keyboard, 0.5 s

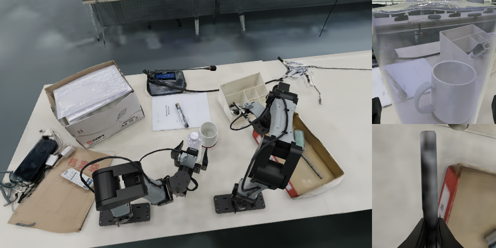R 287 809 419, -4 100 8, 82 -1 57, 11. L 12 804 345, 31 6 95, 95 1 -31, 97. Camera 942, -2 87 49, 100 2 0

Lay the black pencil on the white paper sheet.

R> a54 f1 w43 q1 j1 x11
